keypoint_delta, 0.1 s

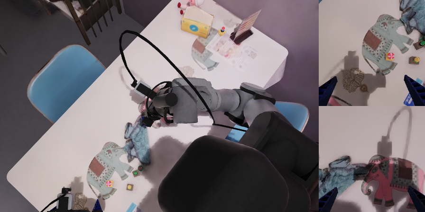R -31 940 286, -41 88 25, 52 0 86, 103. L -256 928 -48, -1 82 57, 100 1 0, 103. Camera 1115, 0 96 29, 100 0 0

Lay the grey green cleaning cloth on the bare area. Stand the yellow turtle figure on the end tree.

R501496496505504499505503498 L502502498503501496503502501
